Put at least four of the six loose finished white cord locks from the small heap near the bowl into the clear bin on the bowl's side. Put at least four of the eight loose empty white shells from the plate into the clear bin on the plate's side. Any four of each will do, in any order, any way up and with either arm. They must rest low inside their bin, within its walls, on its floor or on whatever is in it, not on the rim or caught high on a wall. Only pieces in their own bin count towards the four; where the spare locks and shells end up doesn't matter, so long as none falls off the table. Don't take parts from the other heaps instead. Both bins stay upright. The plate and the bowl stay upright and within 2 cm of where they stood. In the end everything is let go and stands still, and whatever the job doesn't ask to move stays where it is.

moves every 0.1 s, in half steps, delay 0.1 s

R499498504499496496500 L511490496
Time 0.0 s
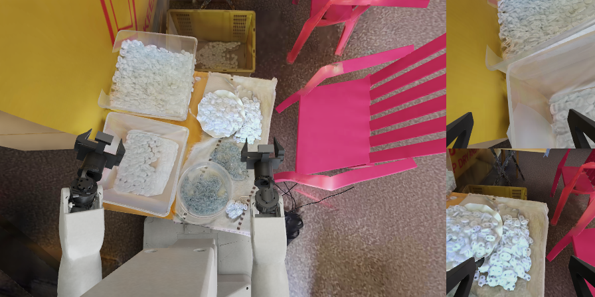C580 R530704295501539592600497500090e528690136 L405696297497557582586543473090e402694147

R498494512499490492500 L521474494
R499492518499478486460 L550464485499510504460
R498486524500468478460 L573460479498518510460e507500497
R499484528499464473462 L591466470497532516461e486498497
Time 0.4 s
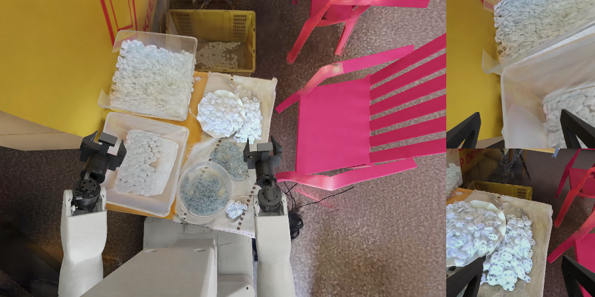C580 R529703296494540591599491510065e534690138 L411693294499559581584544469065e401694147

R500488522498472477482 L554478481500520510482
R496488522500472478500 L559482476498524512500
R497490518499476482500 L533488486498516512500e502500502
R492492521498470479500 L564488475495534517500e475500512
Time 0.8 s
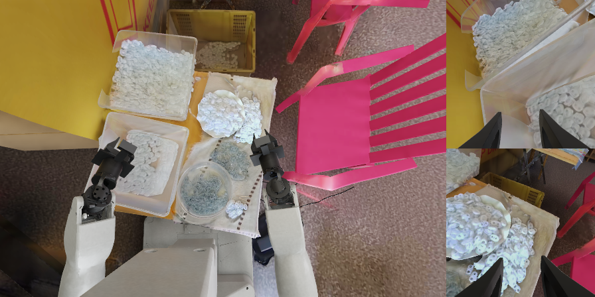C580 R528702299482543588593478530036e553689144 L424690289508561579574549454035e398694147

R498486524500470476500 L541486489498520512500
R495484528501466474500 L565488477495536517500
R496484524499468473500 L532488490499524514500e494502513
R493484525499464473500 L562490475496544524500e474502532
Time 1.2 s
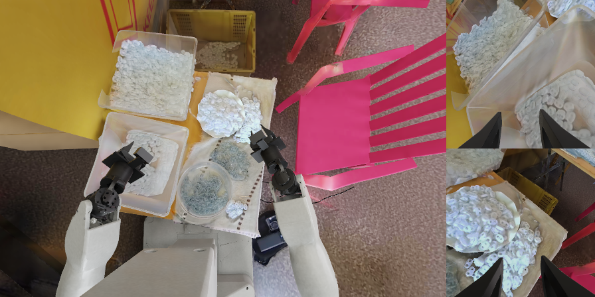C580 R526700303470548582580467549036e569685153 L434689285516565574559554440036e393694150

R495482526499464473500 L546488484497530516500
R495480530500460469500 L568494472492544521500
R497478530501462470500 L528488493501526518500e493506529
R492478531501460470500 L559490478495548526500e480506555
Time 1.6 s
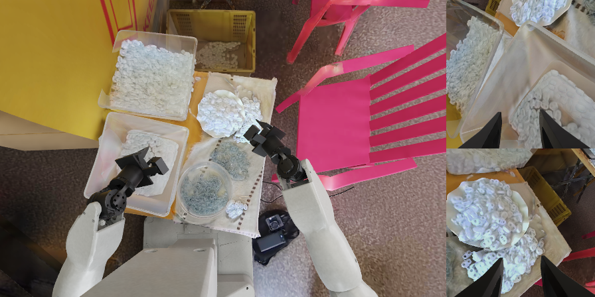C580 R523699306458557571558457569036e586678167 L444689281525572565535556425036e389694155

R497480528501462472500 L542492483497530516500
R495478530501462472500 L573498467490552523500
R499478530501462470500 L532492492499532518500
R493480529501464474500 L559494478495552528500e466500599
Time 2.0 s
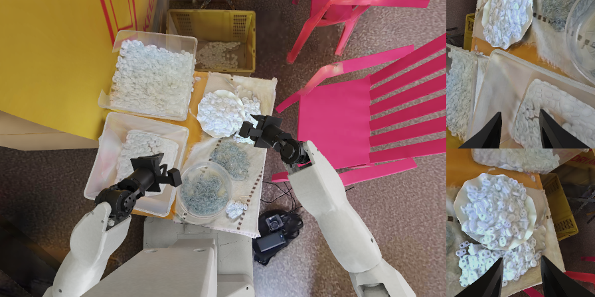C580 R520697309451566557529450582036e598670182 L454688275531578555509555417036e385695164

R499478530501464474500 L541496485496538522500
R503480527502474478500 L524498492500522512500e481498547
R499480526502474478500 L541494487498538520500
R494482523502468478500 L531500485497532518500
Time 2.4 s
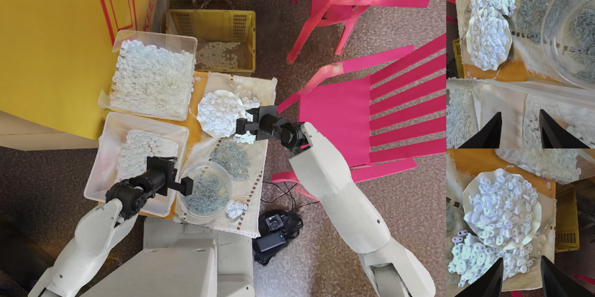C580 R518695312451574545502449586036e602664195 L462688272533583545484552416036e381695177

R494488519499474482500 L529500485496524513500e481492560
R497478530503476482500 L545494488498536520500e489490596
R493482529502468476500 L533498488497532518500
R485486526500462476500 L562502473493554527500e505486617
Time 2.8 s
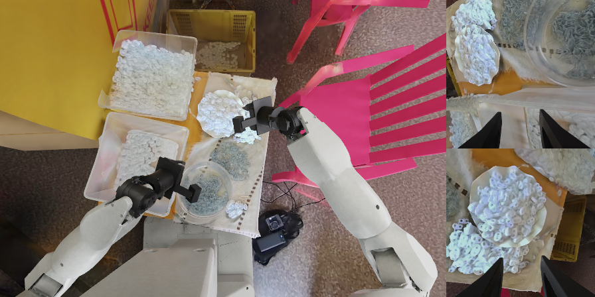C580 R516695313454583531474453585036e601661208 L470690267532589533458544420036e379693190

R486480532501460472500 L543498486497536518500e497482595
R482482533501460474500 L562502473493552527500e509474630
R480484531501462474500 L541498485498538520500
R475486538500450467500 L559502476495550528500e494434676
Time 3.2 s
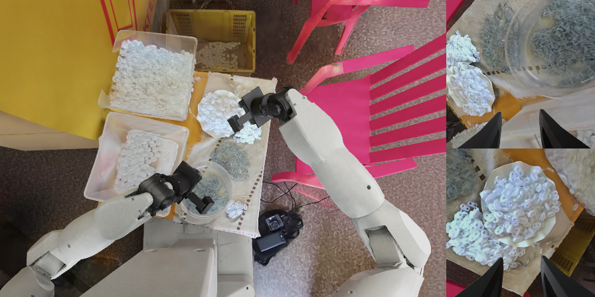C580 R514694316462590519447462576036e598659219 L478691262528593522437535431036e380691204

R473498536499440461500 L585506459492560531500e501396730
R473504538498434457500e446476604 L602516441487574540500e527360775
R476508532499438461500e456468594 L614526433487584546500e564342792
R485512528499442461500e464462583 L629538418486592552500e608328798
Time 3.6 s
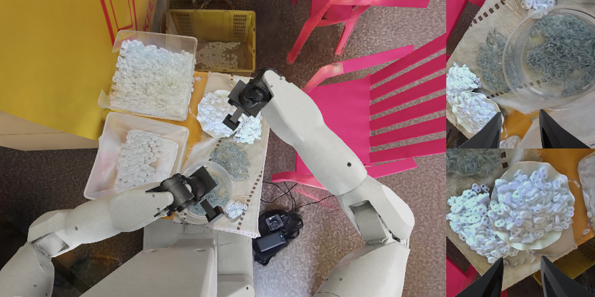C580 R510697319479598505417479552036e591657234 L487691258525596514423529444036e382686220

R493510525500452467500e476460567 L636554403488594555500e636336777
R496506524502464476500 L640570389488594557500e663344754
R498500520504482487500 L623582394492582553500e658352726
R502500513503492492500e506468523 L607590402495572550500e651360698
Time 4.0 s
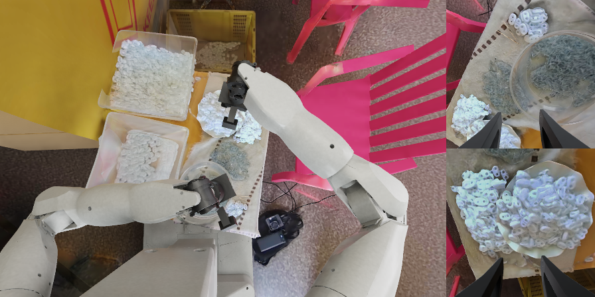C580 R509700322496600500403496526036e586652244 L499693250520598504410520460036e388679238

R501508504e513462519 L580588417498558542500e629368672
R503500507 L557582435501546537500e606380643
R511484518 L534566457502534531500e581400610
R508492512 L518548479504522523500e559424580
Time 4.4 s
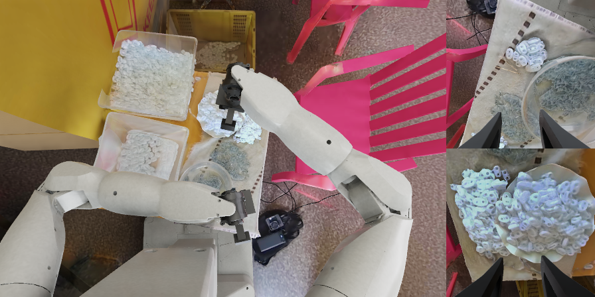C580 R508701322499600500403499522036e586649247 L510702239507600498402506482036e401668255

R505498507 L509528496505514515500e537448552
R503500505 L504506509505506505500
R504500503 L504492509
R502500502
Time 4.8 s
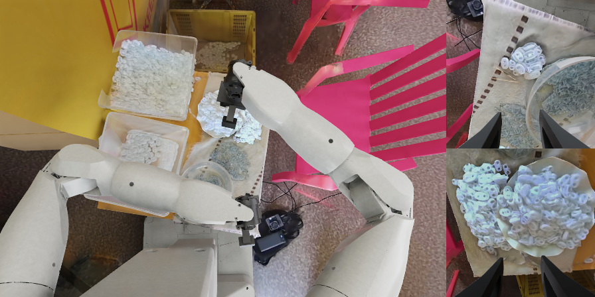C580 R508701322499600501403499523036e587648247 L512705239500600500401500487036e407661262

L496504497
hold
hold
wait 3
R498518500500508500489 L506520499500502500487
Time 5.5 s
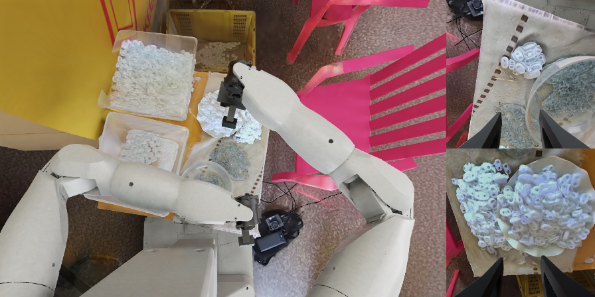C580 R508701322499600501403499523036e587648247 L511705239500600500401500487036e407661262

R494536499500518500489 L515540497500504500487
R488566498498532502494 L526576491500510500493
R481588492498542502500e480526496 L537598484498514500500e533528478
R479580490498546502500e480522498 L531592485498516502500e531530475
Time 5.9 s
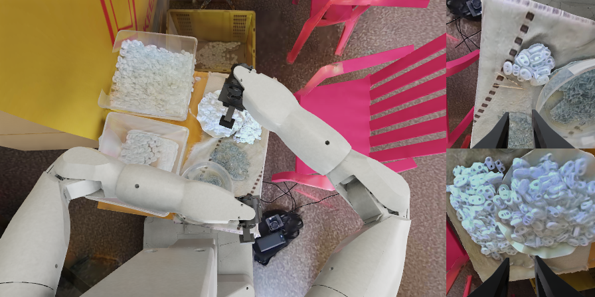C580 R509709323500600502408499540024e586651246 L515715239501600501400501492022e408663260

R489560494498546500500 L522576490500516502500
R495528505500540500500 L513546496500514500500
R495516503500532500500 L507526497498512500500e500526476
R492510499500516502500 L502514500e497528473
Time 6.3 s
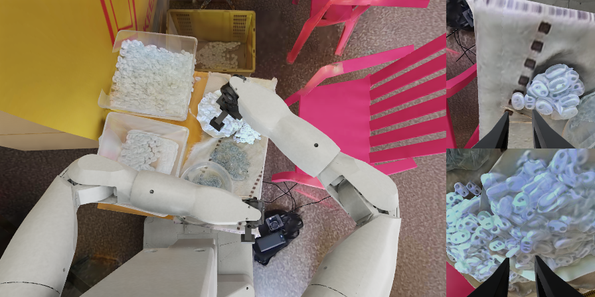C580 R508720322501600501424500565024e583655245 L518729236500600500400500503022e412668256

R492506499 L504510499
R494510497e501492506 L495516493
R494510499e502490509 L496514497
R498502502 L500508500e497518481
